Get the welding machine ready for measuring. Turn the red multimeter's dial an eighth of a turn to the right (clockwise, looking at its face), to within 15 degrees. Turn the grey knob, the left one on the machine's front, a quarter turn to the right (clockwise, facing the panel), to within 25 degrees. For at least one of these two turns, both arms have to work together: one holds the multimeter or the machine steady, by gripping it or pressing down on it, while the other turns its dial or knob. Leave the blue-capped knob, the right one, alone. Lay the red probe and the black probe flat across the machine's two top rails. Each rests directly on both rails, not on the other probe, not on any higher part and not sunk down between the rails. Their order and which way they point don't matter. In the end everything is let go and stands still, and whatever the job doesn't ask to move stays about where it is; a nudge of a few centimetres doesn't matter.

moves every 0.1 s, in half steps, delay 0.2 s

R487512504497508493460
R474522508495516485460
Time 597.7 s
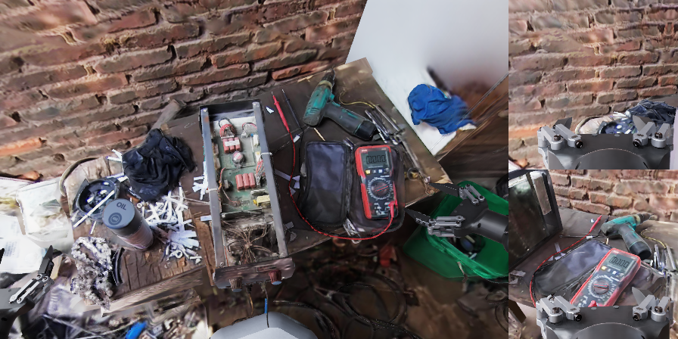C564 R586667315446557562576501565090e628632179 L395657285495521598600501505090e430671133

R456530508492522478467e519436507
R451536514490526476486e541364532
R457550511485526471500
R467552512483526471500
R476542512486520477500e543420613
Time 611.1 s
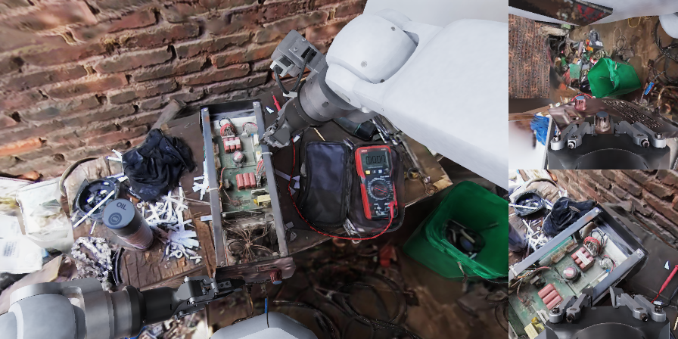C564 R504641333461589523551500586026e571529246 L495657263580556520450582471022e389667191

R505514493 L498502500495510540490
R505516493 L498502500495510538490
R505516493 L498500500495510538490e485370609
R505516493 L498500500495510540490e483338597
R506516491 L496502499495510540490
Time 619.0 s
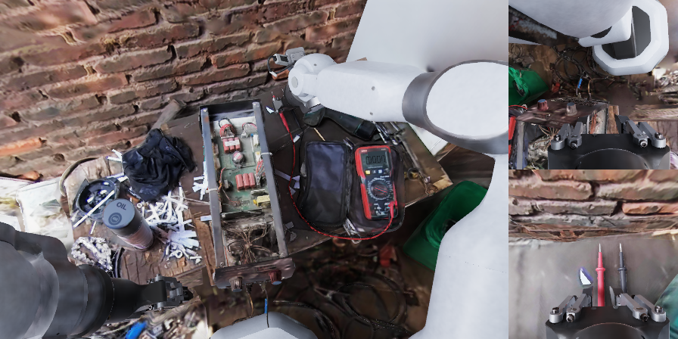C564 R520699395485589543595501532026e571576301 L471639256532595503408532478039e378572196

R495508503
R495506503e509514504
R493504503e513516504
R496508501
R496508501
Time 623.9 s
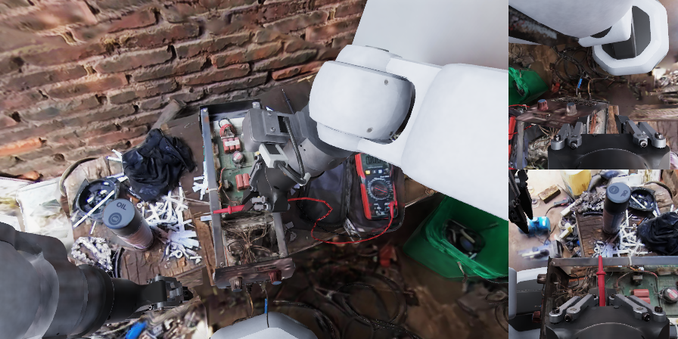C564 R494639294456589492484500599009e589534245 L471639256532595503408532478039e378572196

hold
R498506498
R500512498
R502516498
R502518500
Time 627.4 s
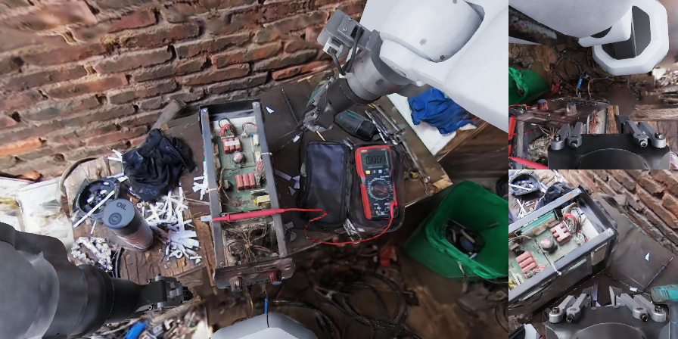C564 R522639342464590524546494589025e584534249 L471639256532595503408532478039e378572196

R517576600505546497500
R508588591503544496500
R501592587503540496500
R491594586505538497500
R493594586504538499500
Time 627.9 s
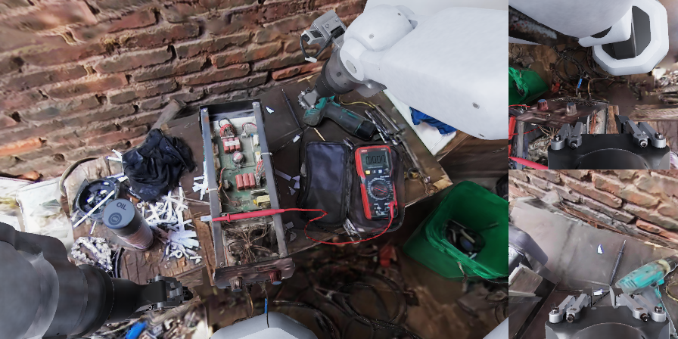C564 R528658369480590540579490561025e569539268 L471639256532595503408532478039e378572196

R490596581502536498500e481580594
R492596582502534498500e500594593
R484600568502518502500
R485602562
R493572541e525578551
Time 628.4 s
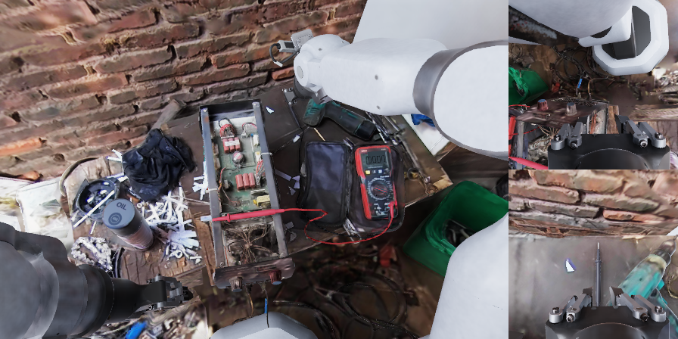C564 R529683390497589546593486533025e561556290 L471639256532595503408532478039e378572196

R491540527e541558532
R487510516
R487500506
R493494503
R495494503
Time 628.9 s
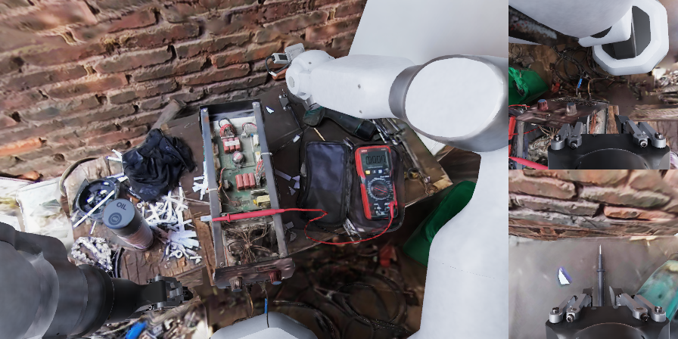C564 R528697397497589546594486532025e563570300 L471639256532595503408532478039e378572196

R495494503
R495494503
R495496503
R498496502
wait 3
R498502502
R497506504
R497506504
R498508502e521518508
R497510504e525522508
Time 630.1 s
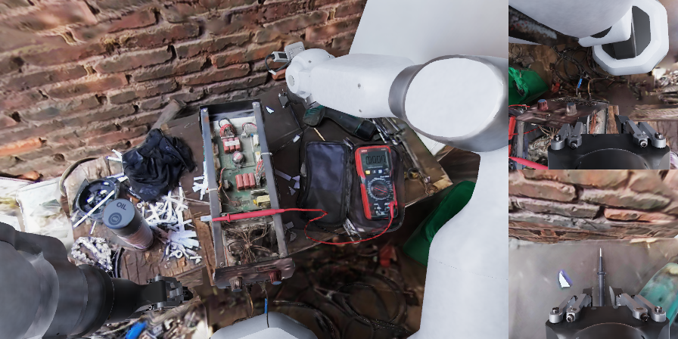C564 R527696398496588547594487532025e564571300 L471639256532595503408532478039e378572196

R499512504
R497510504
R499510504
R499512504
R497510504e511518506
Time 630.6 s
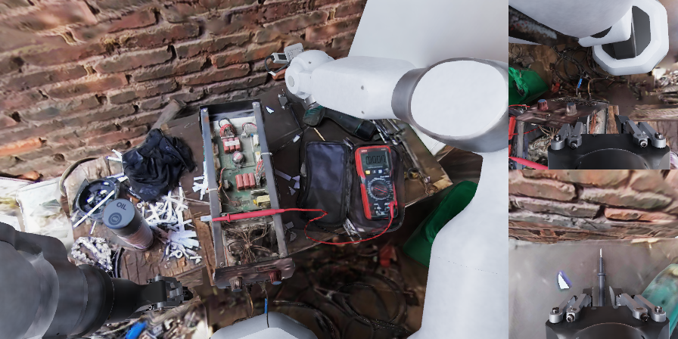C564 R527698399496588547594487532025e566574301 L471639256532595503408532478039e378572196

R497508506e513518506
R497510504
R499510504
R500510502
R499508504
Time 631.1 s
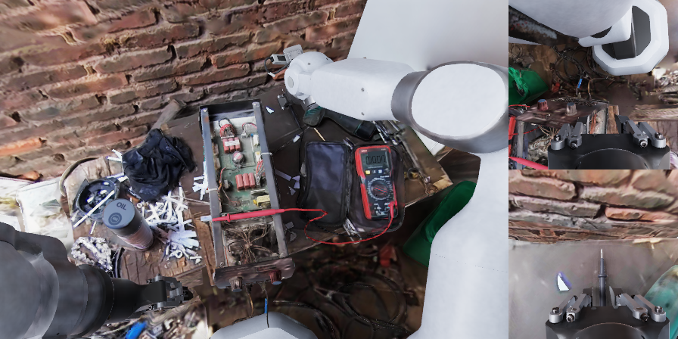C564 R527700400496588547594487532025e568577302 L471639256532595503408532478039e378572196

R497510504
R500500500
R500500500
hold
hold
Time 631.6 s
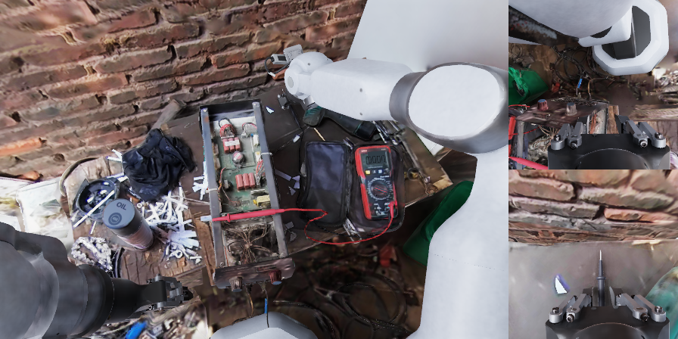C564 R527701401496588547594487532025e567578303 L471639256532595503408532478039e378572196

hold
hold
R500502500500500500475
R500502500500500500475
R500502500500500500485
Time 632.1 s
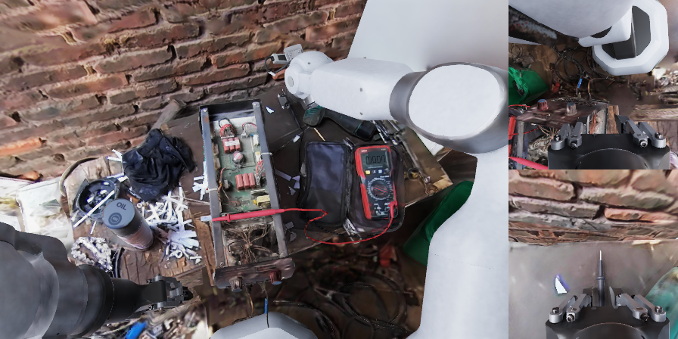C564 R527700401496588547594487532021e567578303 L471639256532595503408532478039e378572196

R500500500500500500492
R500500500500500500492
R500500500500500500492
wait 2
R499466494
R498430487
R496388477502494502492
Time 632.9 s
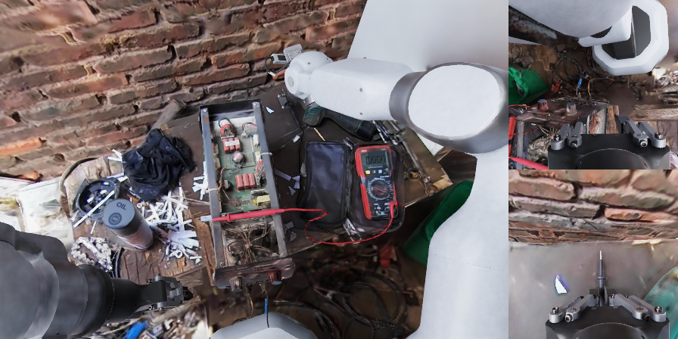C564 R527700400496589546594487532009e568576302 L471639256532595503408532478039e378572196

R499372461500486502492
R502372441498470502492
R502378431497460504492
R506384422497458504492
R504384421497456504492e536426411
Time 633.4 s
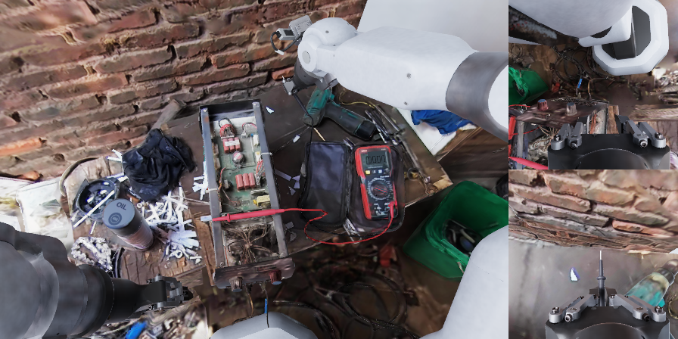C564 R526673390488589544587488547009e577561290 L471639256532595503408532478039e378572196

R500386419495456503492e514424409
R508386420498458500492
R495396414498456502492
R478406405497452506492
R459426401497450506492e493460438
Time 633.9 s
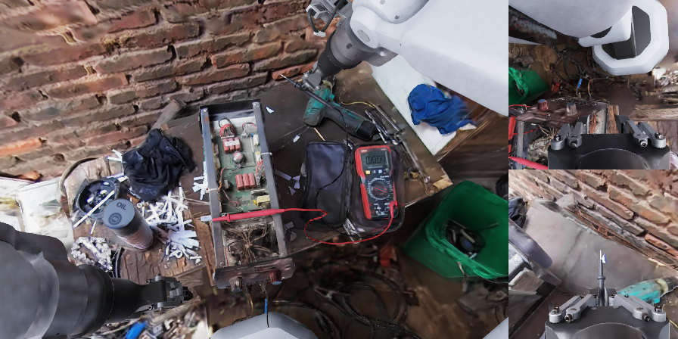C564 R526646368471590531561492579009e587546270 L471639256532595503408532478039e378572196

R447440399497450504492e475458445
R437468395496450499492
R425482395496450501492
R414496391496452501492
R409500395497454504492e475486494
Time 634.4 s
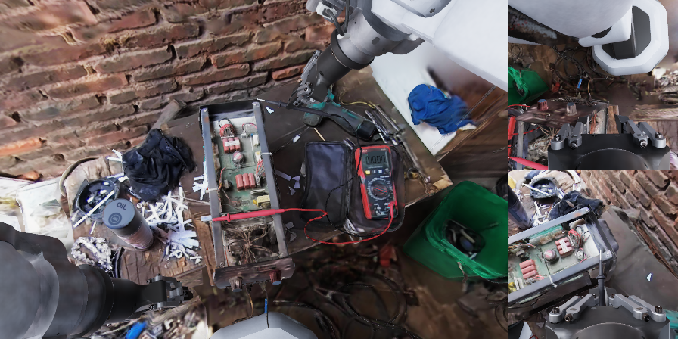C564 R513631342458590511521498598009e588539258 L471639256532595503408532478039e378572196

R410516403495458503492e468490507
R410530413496464501492
R434540446498478500492
R458540472498492500492
R481522493
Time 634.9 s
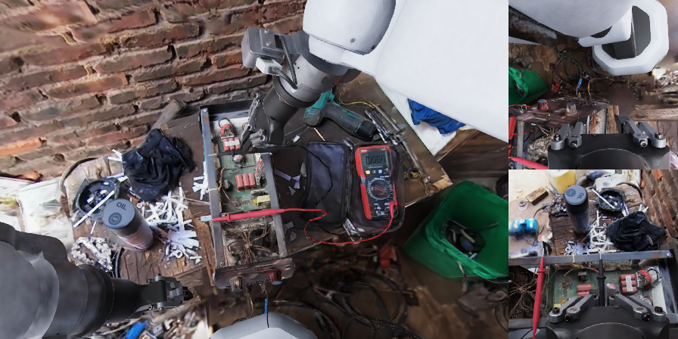C564 R492635318456589493486500599009e582537259 L471639256532595503408532478039e378572196

R493508495
hold
hold
hold
hold
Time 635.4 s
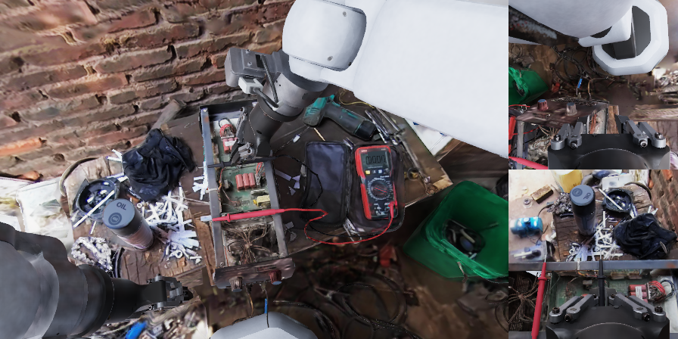C564 R488639316456590492484501599009e579537261 L471639256532595503408532478039e378572196

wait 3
R500506498
R502512498500502500492
R503516496
R504518499
R504516499
R502514500
R502508500
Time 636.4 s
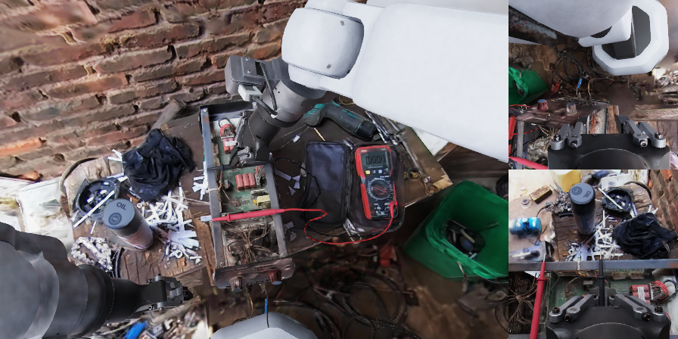C564 R488641315456589492484501599009e579537262 L471639256532595503408532478039e378572196

R502506500
R502506500
R502506500
R502504500
R502504500
R502504500
R502504500
R502504500
R502504500500500500517
R502504500500500500517
R502502498500500500515
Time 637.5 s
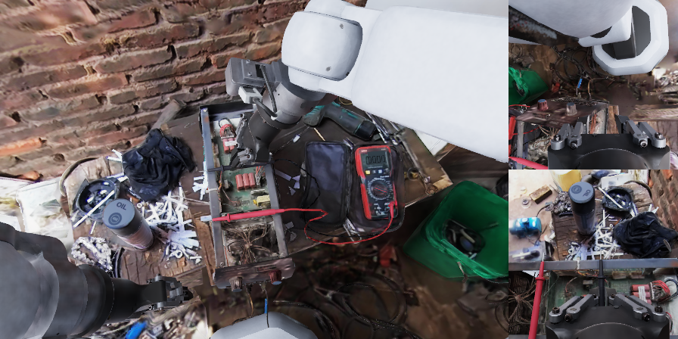C564 R488642316456589492484501599010e579538262 L471639256532595503408532478039e378572196

R502500500500500500505
hold
hold
hold
hold
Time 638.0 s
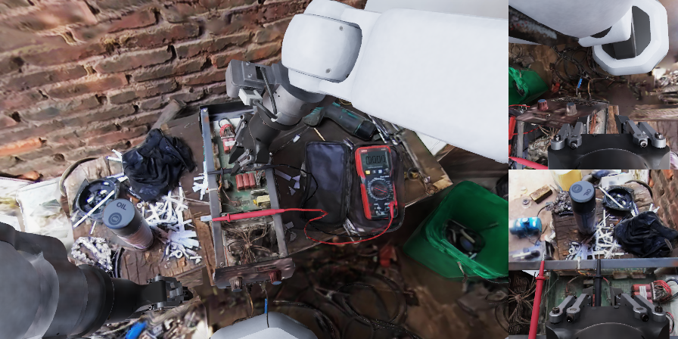C564 R488643315456589492484501599025e580538262 L471639256532595503408532478039e378572196

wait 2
R510474502
R518450503
R536430513
R552424513
R568430516
R576440518
R567458514
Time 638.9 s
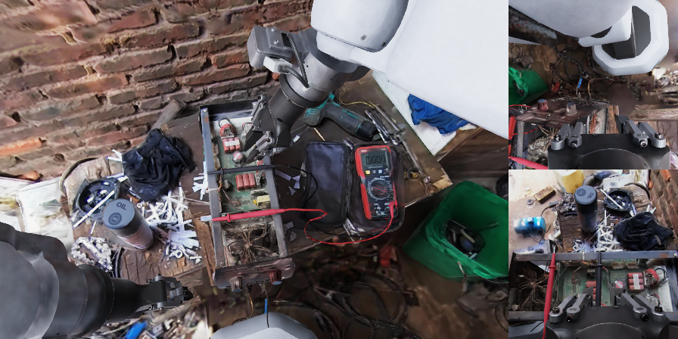C564 R497629316456589491484502599025e585537256 L471639256532595503408532478039e378572196

R549468511e537512484
R524484504e523508494
R504492503
R498496500
R498496500
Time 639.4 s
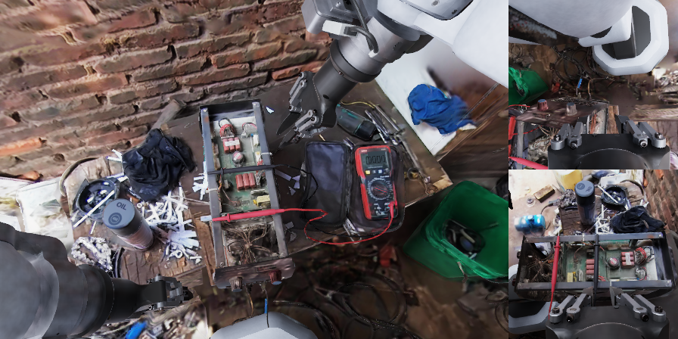C564 R510622319456589492485501599025e593538252 L471639256532595503408532478039e378572196

R498496500
hold
hold
hold
hold
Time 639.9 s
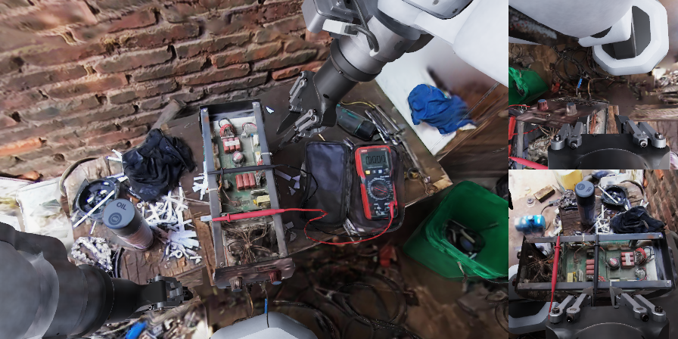C564 R510621319456589492484501599025e593538252 L471639256532595503408532478039e378572196

hold
hold
hold
hold
hold
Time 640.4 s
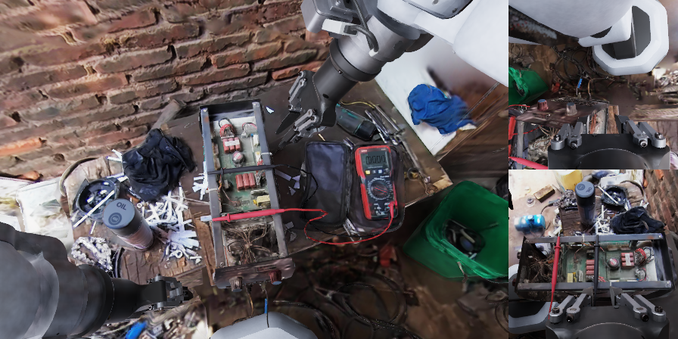C564 R510621319456589492484501599025e593538252 L471639256532595503408532478039e378572196

hold
hold
hold
hold
hold
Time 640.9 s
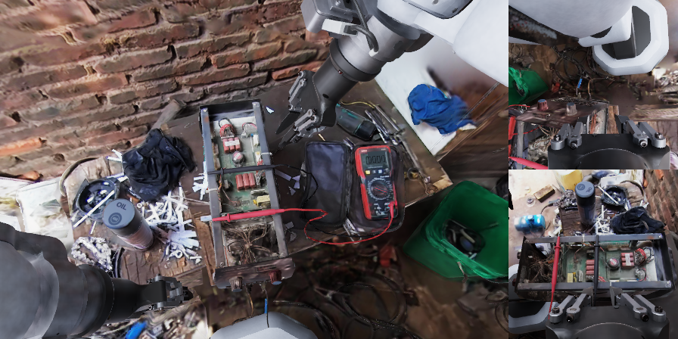C564 R510621319456589492484501599025e593538252 L471639256532595503408532478039e378572196

done
